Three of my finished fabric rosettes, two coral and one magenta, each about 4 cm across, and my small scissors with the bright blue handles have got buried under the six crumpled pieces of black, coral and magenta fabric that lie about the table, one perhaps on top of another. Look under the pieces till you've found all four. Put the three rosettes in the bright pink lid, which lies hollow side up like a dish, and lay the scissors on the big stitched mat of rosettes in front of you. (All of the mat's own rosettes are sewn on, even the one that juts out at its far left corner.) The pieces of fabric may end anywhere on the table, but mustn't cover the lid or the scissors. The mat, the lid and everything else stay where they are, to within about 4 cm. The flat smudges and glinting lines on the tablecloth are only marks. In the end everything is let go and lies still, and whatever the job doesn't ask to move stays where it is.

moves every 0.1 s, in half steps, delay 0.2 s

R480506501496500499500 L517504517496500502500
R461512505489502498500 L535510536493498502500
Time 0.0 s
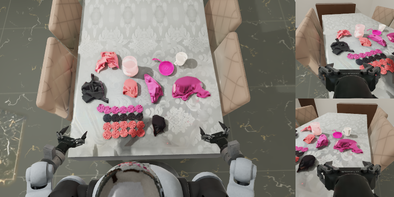C570 R575771317478557580597501526102e569731171 L408772313524559577596497473102e403721166

R442508507484500497500e540498515 L551506551492500503500
R438506509484498497500e641432522 L552508552489500503500e349466582
R435510506483498495500 L555508552487500502500e314432612
R454518494484496494500 L537514525489502503500
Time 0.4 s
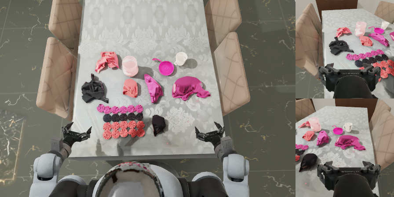C570 R569774318482563575597501523102e576730174 L414774321521564574597497476102e394725175

R453514493484494497500e624430574 L535510526490502505500
R455514500481500497500e638430613 L543514541486498504500e400472642
R443514500480496493500 L550512552486500506500e406476671
R459506501488494495500 L529510534490500505500
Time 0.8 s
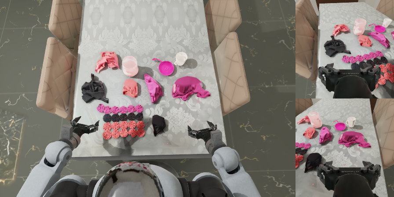C570 R560776319484572567598502521102e605714185 L423776328519570568597496477102e368717195

R462502506487496496500e558482603 L529508534489500503500
R459510504480500495500e560486637 L541516542483498504500e477506643
R454506510483498492500 L543510557485498508500e486504662
R468502509491498495500 L525508538490498505500
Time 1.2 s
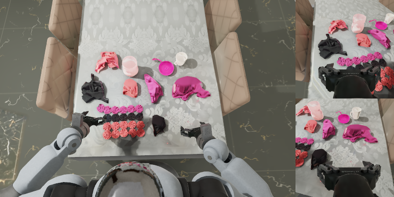C570 R551779319486581557598502521102e622710208 L431779336517578561598496478102e357716223

R467502510490498496500e511514590 L530510538490500505500
R462510506483500495500e502524612 L542516543485498505500e520506625
R458506514483500495500 L544512556483498507500e530502637
R470502513490500496500 L525508538488498505500
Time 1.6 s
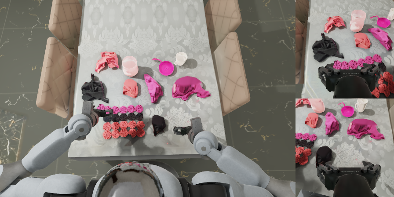C570 R544781319489588547598502520102e626714230 L439781344514584553598497480102e357718247

R467502513490500496500e479534575 L526508540489498503500
R459510507483500495500e467544588 L537514546485496505500e541500595
R451508515483500495500 L546514557485496505500
R467504513490502499500 L525510541490498505500
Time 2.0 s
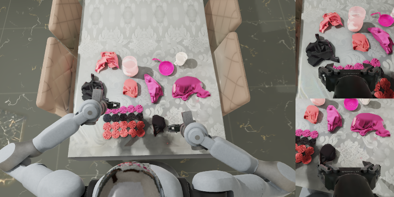C570 R537783319493593536598500519102e622721248 L447783352510589544598497482102e364719268

R467506513489502498500 L525512538490498505500e533482565
R458514505483502495500e487434631 L534514546488496505500e547480577
R454512515483500492500 L546512557488496505500
R470506513488500495500 L522510538492496503500
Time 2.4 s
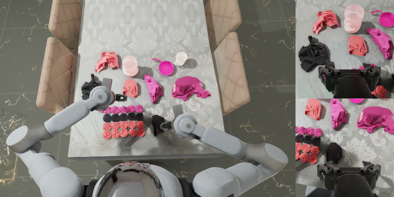C570 R528785320494597525598502518102e617723266 L455785360508593536599499483102e373718285

R470510516491500495500e469472571 L522514536493498502500e534472549
R464516508488500495500e463474571 L526518540492498503500e540464554
R461516511490500496500 L532514542493498505500
R469514507491502498500 L520514534495496503500
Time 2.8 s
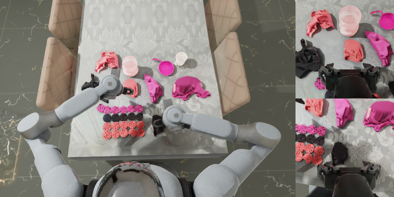C570 R520787321497599515598500517102e611715285 L462788369506595529599499484102e382715297

R479510505493502499500e475476540 L513512522e524470530
R486510506e485468532 L507514517e513462525
R491512508 L505514515
R493512502 L505516510
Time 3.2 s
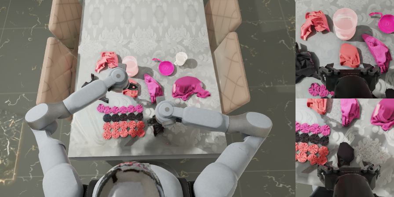C570 R514790322498600509599500517102e604712295 L467790374504596526599500486102e389711305

R493510502e491472522 L506512508e508474515
R494510500e491462525 L503512505e505462518
R499506504 L500506508
R496508502 L502508507
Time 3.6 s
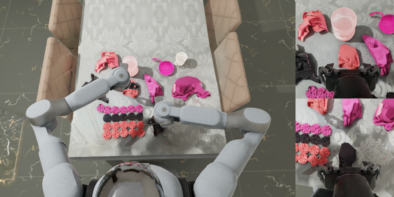C570 R512792322498600509599500517102e603708298 L469793376504596526599500486102e391707307

R493508502e490472520 L506510505e511476515
R496506502e490464523 L503508505e508466515
R502500504 L497502506
hold
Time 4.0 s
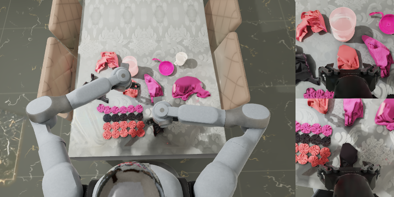C570 R511794323498600509599500517102e602704301 L470795377504596526599500486102e392703310

hold
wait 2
R501516501500504500500 L501514501501496499500
R503532503500508500500 L503528503506494500500
R504542501499508499500 L501538501507492501500
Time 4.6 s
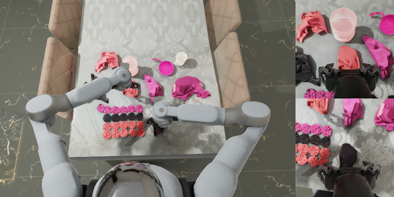C570 R511794323499600509599500516102e601702303 L470795378504596527599500487102e392701310

R503540500499508499500e488500511 L503536500506492500500e506502503
R503532500499508499500e489492512 L503530500506494500500e504496504
R506524503500506497500 L499520504506496500500
R503516503 L500514503
